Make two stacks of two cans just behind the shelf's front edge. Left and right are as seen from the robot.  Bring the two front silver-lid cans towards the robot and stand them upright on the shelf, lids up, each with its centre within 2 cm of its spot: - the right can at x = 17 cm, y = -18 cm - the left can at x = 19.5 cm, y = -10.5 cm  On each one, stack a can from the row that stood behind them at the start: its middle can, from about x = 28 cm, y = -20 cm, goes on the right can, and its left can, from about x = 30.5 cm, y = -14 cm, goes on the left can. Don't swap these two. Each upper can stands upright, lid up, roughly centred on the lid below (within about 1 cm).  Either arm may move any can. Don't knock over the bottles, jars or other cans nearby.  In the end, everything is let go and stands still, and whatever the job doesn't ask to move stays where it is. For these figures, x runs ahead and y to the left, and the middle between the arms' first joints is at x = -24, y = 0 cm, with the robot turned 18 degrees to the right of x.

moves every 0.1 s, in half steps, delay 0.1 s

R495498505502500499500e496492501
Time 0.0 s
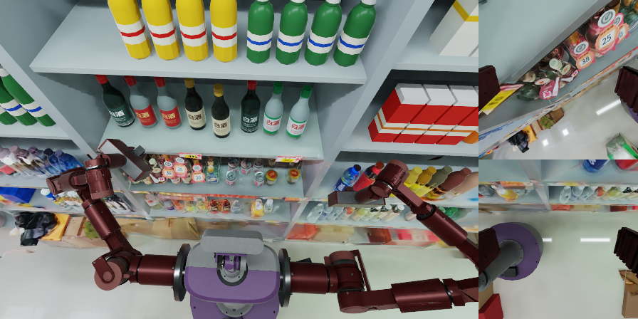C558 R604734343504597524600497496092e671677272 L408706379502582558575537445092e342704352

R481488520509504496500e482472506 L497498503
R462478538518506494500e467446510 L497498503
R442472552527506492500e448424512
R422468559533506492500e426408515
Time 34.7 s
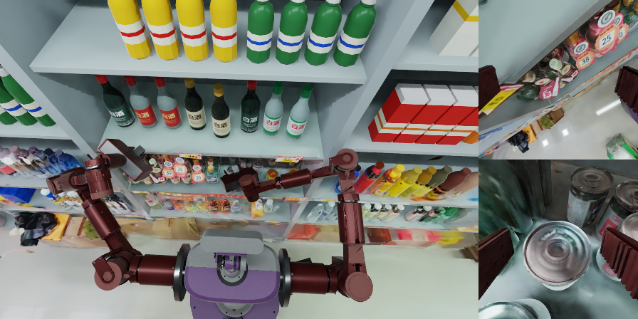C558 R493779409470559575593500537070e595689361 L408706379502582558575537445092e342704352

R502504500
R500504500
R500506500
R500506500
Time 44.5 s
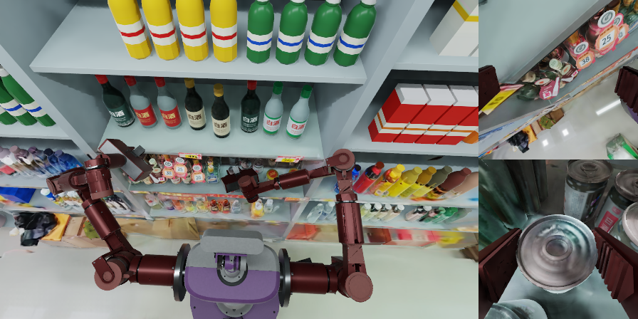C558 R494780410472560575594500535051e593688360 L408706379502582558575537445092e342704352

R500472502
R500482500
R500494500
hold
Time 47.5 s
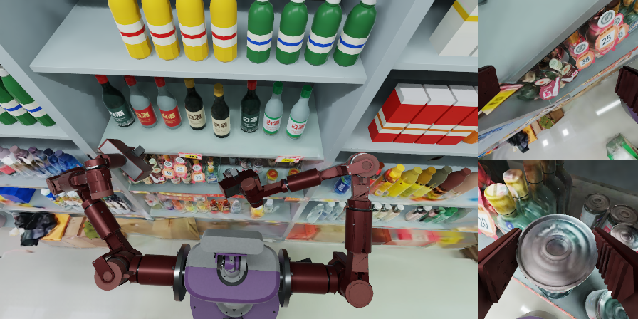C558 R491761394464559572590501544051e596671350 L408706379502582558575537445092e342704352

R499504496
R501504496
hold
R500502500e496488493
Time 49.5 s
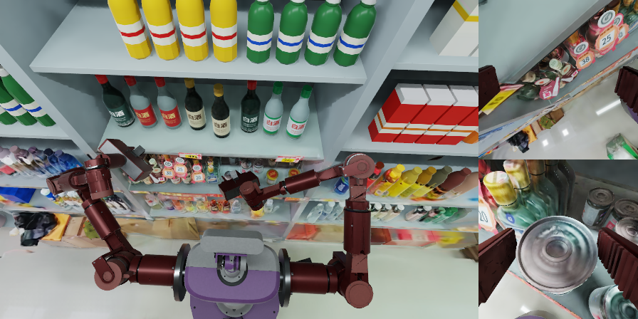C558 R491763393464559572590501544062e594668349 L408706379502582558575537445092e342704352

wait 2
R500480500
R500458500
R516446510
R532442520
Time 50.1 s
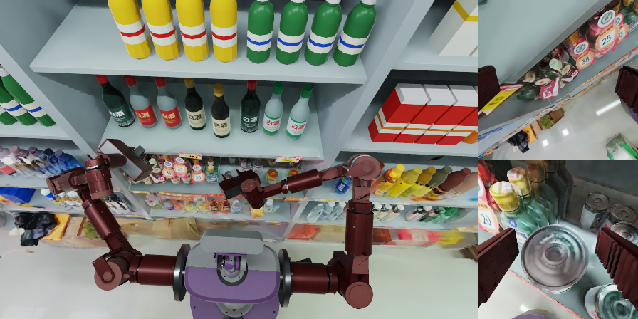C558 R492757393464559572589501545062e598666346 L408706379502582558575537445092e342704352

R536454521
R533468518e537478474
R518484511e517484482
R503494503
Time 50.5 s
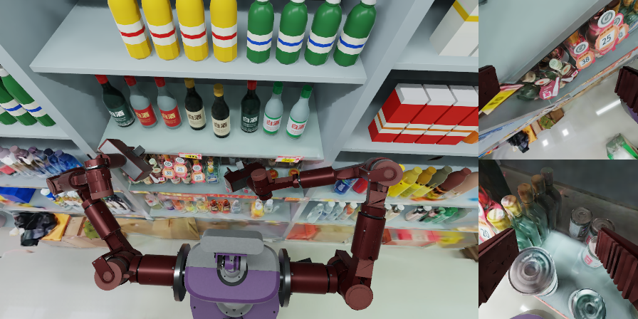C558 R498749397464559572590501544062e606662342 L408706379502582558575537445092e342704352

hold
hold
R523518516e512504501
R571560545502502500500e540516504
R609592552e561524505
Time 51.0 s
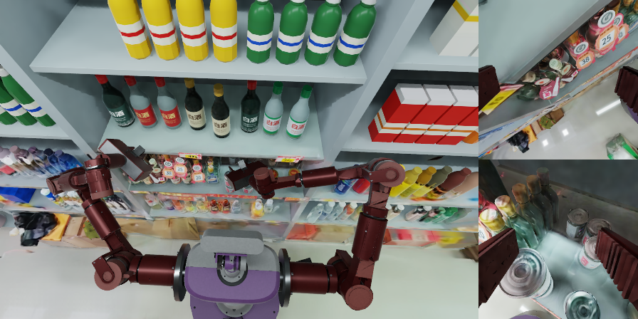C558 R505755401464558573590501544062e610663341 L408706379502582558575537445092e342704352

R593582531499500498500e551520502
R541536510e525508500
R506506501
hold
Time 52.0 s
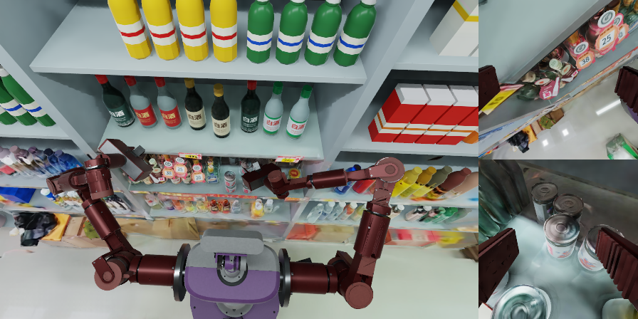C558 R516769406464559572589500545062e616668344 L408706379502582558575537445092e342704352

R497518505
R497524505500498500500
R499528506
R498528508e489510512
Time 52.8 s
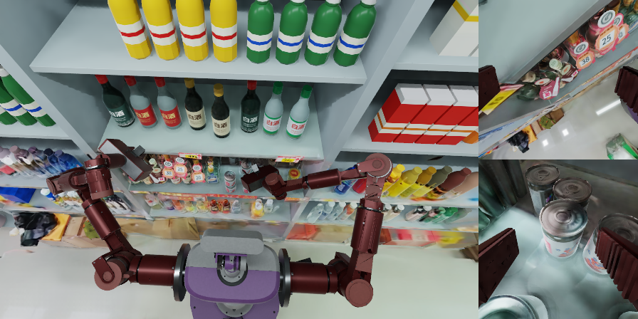C558 R515778408463559572589500546062e613673349 L408706379502582558575537445092e342704352

R497520505
R496514509
R493510513
R493510513
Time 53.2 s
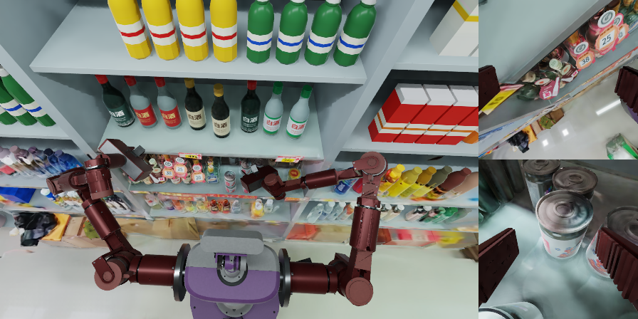C558 R514781411462559571589500546062e612676352 L408706379502582558575537445092e342704352

R493508511
R493504511e490494500
R495502511e488492497
R495500511
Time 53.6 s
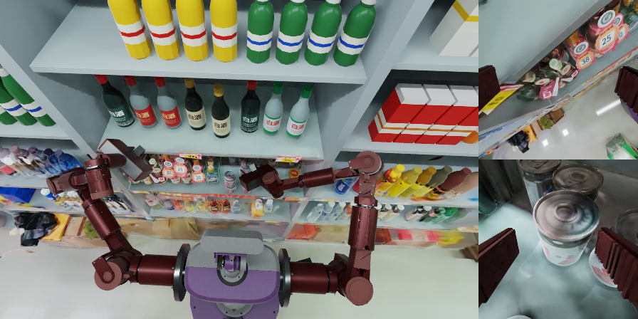C558 R513782413462559571588500547062e610677353 L408706379502582558575537445092e342704352

R496500509
R496500509
R494500507
R496500507
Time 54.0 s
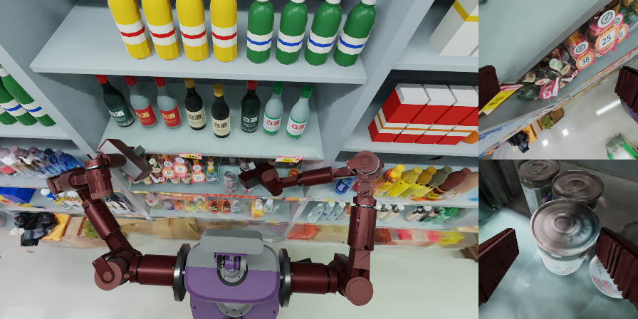C558 R512782415462559572589500546062e609677353 L408706379502582558575537445092e342704352

R496500507
R497500505
R497500503
R497500505
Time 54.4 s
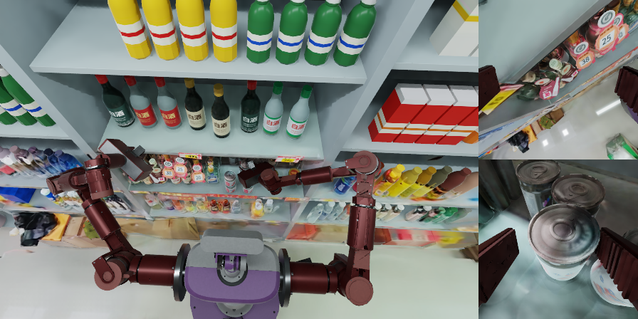C558 R511782416462559572589500546062e608677353 L408706379502582558575537445092e342704352

R497500505
hold
R500500502
R499500504
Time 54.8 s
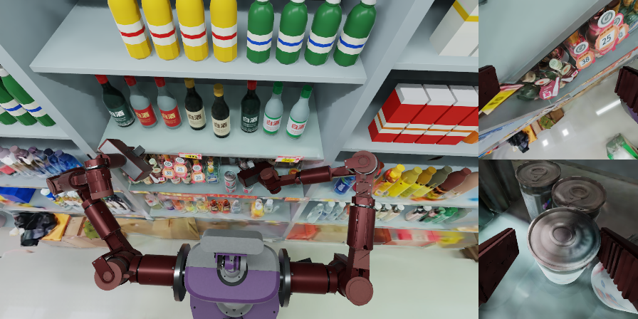C558 R510782417462559571589500547062e607677353 L408706379502582558575537445092e342704352

R497500503
R497500503
R497502503
R497502503
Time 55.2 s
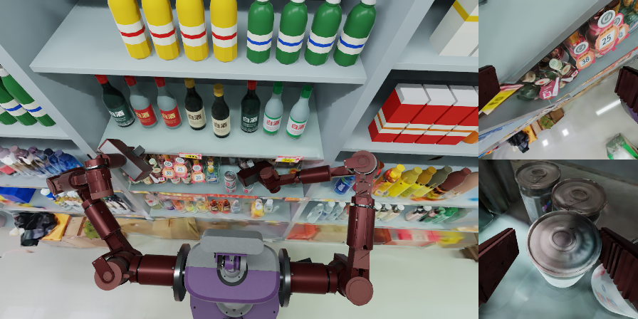C558 R510782418462559572589500546062e607677353 L408706379502582558575537445092e342704352

R497500503
R499500506
hold
hold
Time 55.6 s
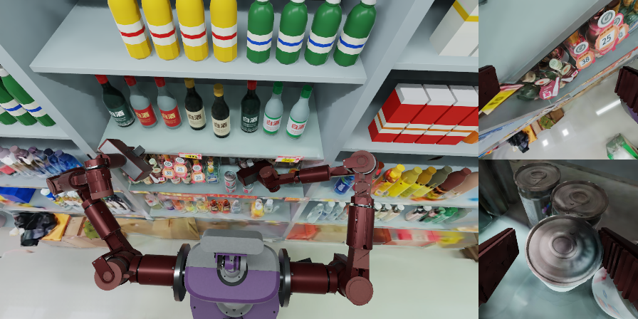C558 R510782419462559571589500547062e607677354 L408706379502582558575537445092e342704352

hold
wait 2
R498500500500498500491
R498500500500498500491
R500500500500500500482
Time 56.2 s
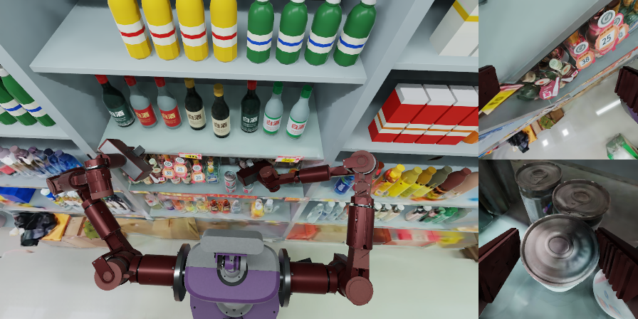C558 R509782419462559571588500547054e607677354 L408706379502582558575537445092e342704352

R500500500500500500482
R500500500500500500482
R500500500500500500491
R500500500500500500491
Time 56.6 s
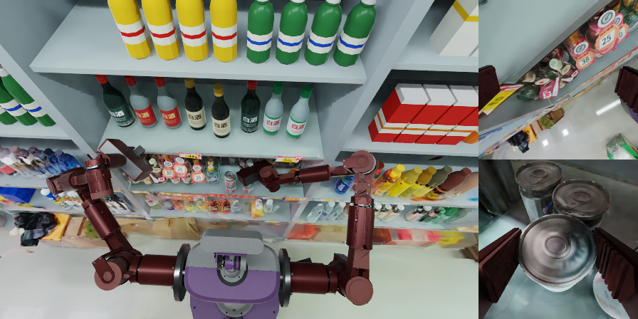C558 R509782419462559571588500547052e607677353 L408706379502582558575537445092e342704352

R504480493500500500491
R508462483
R510444476
R511432472
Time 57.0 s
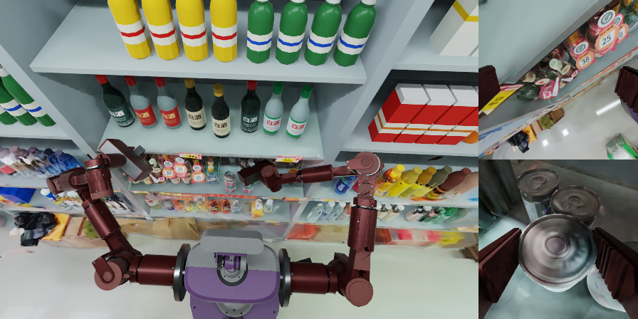C558 R511776416462560571588500547052e608671349 L408706379502582558575537445092e342704352

R506430467500508500490
R501432463500514500490
R496444468500512500490
R496458474500512500490
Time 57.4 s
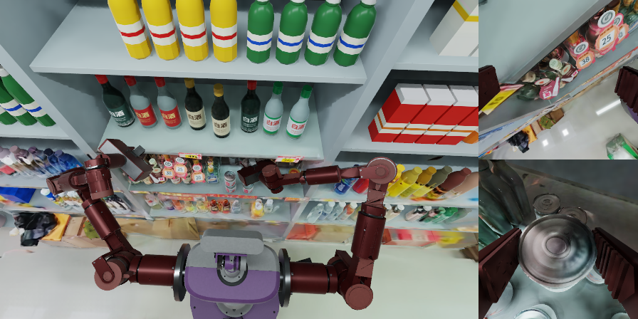C558 R512762409467560573591500540052e608662341 L408706379502582558575537445092e342704352

R497480487500506500490
R499494498
hold
hold
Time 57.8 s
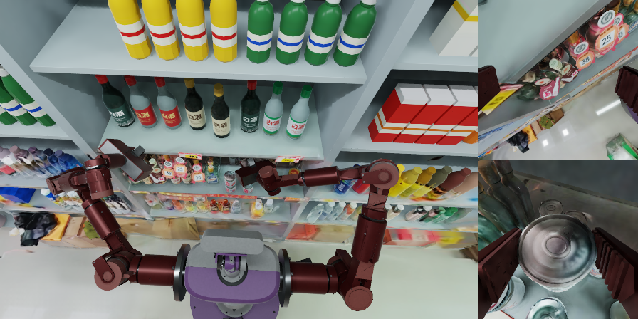C558 R511759406469560574592501538052e606658338 L408706379502582558575537445092e342704352

hold
R501502488
R502502476
R503500472
R502498482
R501500486
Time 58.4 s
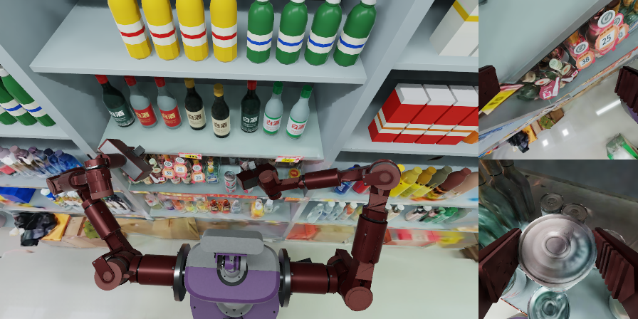C558 R512760401469560574592500538052e606657337 L408706379502582558575537445092e342704352

R502500482
R503500480e489486485
R502500482e487484484
R502498490
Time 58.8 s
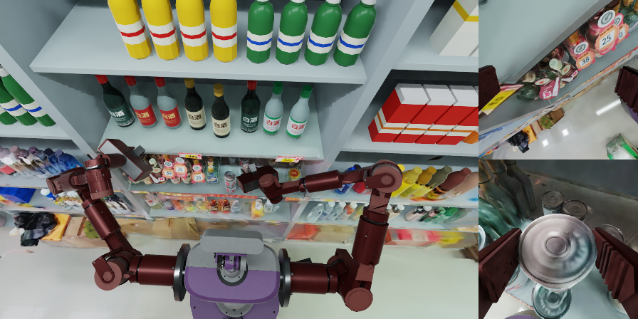C558 R512759398469560574593501538052e605656336 L408706379502582558575537445092e342704352

R502500490
R501502488
R501502486
R501500488
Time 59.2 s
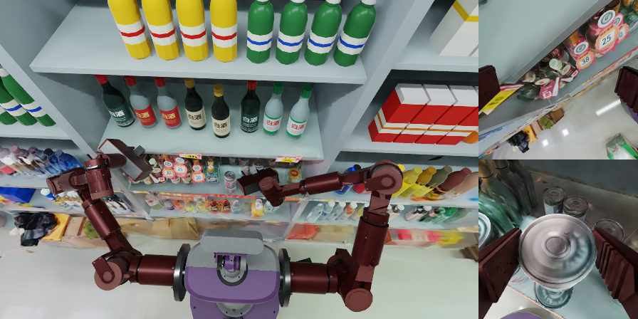C558 R513760396469560574593501538052e604654334 L408706379502582558575537445092e342704352

R500500490e486488488
R501500494e486488488
R501502496
R500504494
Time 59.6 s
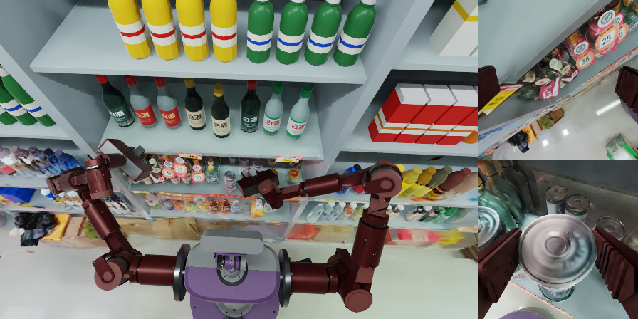C558 R513760394469560574593501538052e603653333 L408706379502582558575537445092e342704352

R501506494
R501504494
R501504494e485492492
R501504496e484490490
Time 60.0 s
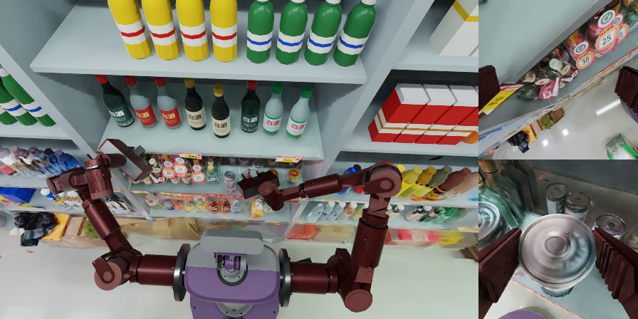C558 R513761392469560574593501538052e602652332 L408706379502582558575537445092e342704352

R499502496
hold
R500502498
R500504500
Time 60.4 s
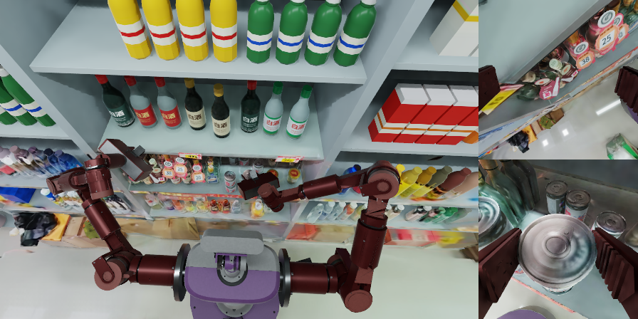C558 R513761392469560574593501538052e601651332 L408706379502582558575537445092e342704352

R500506500
R500506498e485492492
Re484490490
R500502500
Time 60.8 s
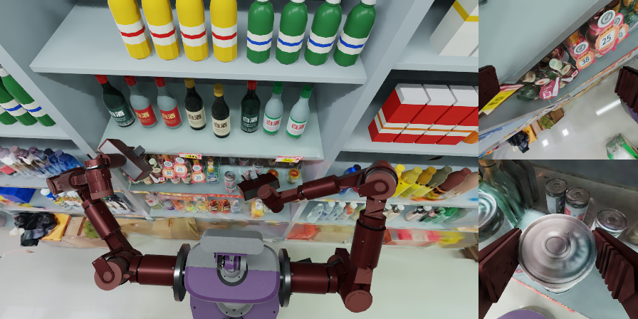C558 R514763392470560574593500538052e599651331 L408706379502582558575537445092e342704352

R500504500
R500506498
R500504498
hold
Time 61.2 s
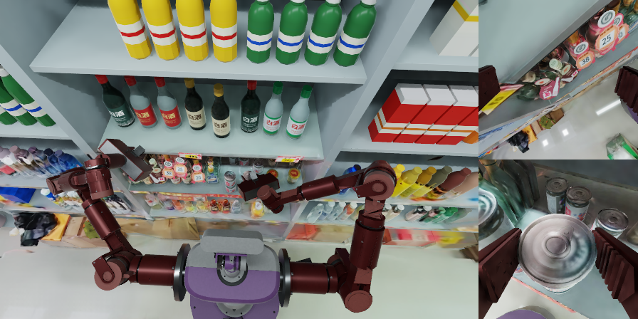C558 R513763391469560574593501538052e598651331 L408706379502582558575537445092e342704352

Re491494494
Re491494494
hold
hold
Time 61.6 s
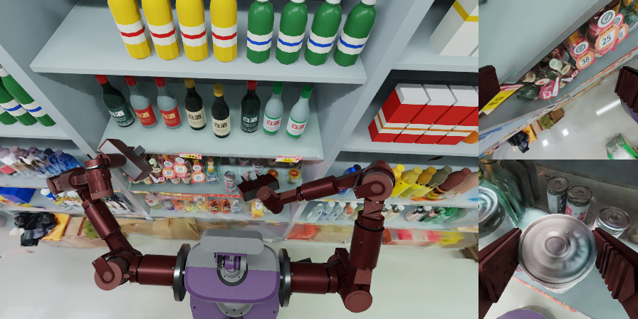C558 R513763391469560574593501538052e597650331 L408706379502582558575537445092e342704352

hold
R500500500500500500521
R500500500500500500521
R500502500500500500507
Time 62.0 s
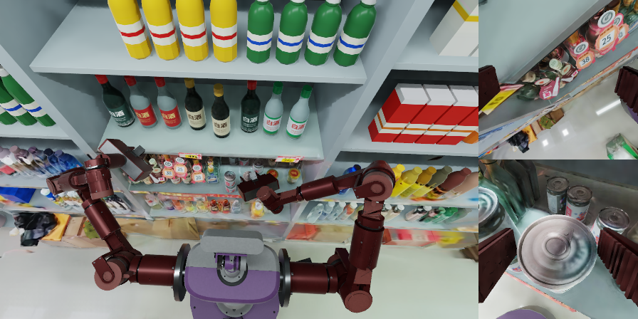C558 R513763391469560574593500538072e597650330 L408706379502582558575537445092e342704352

hold
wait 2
R504486493
R506470485
R510456478
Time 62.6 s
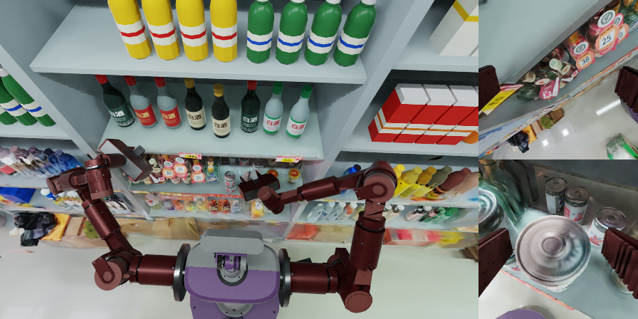C558 R514761390470560574593500537072e599648327 L408706379502582558575537445092e342704352

R511450472
R510456478
R508466483e510476451
R504482491e499484469
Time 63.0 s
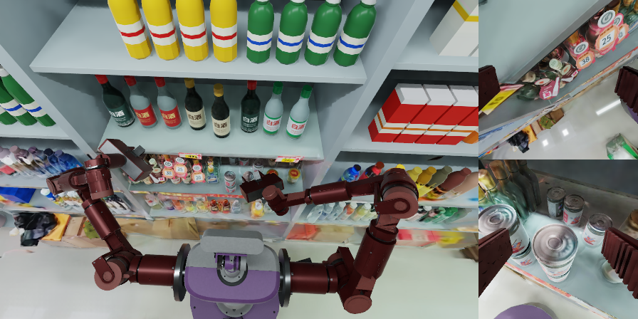C558 R516751385469560574593501538072e603644319 L408706379502582558575537445092e342704352

R500494500
R500500500
hold
hold
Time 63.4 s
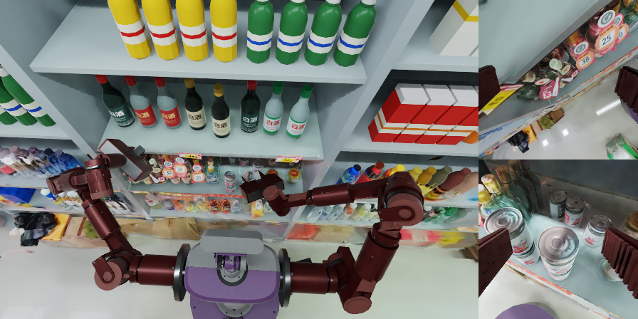C558 R516750384469559574593501538072e604642316 L408706379502582558575537445092e342704352

hold
hold
hold
hold
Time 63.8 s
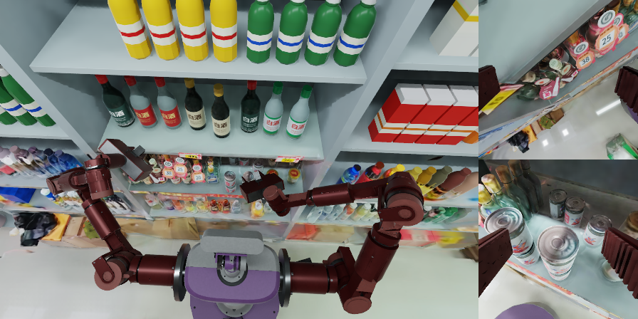C558 R516750384469559574593501538072e604642316 L408706379502582558575537445092e342704352

hold
hold
hold
hold
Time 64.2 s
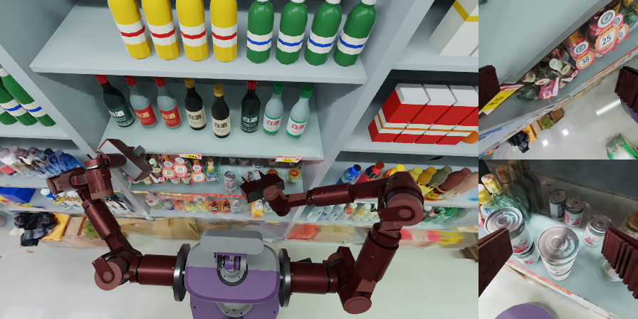C558 R516750384469559574593501538072e604642316 L408706379502582558575537445092e342704352

hold
hold
hold
hold
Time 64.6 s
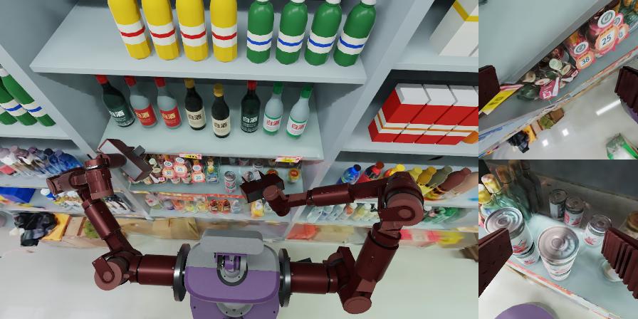C558 R516750384469559574593501538072e604642316 L408706379502582558575537445092e342704352

done
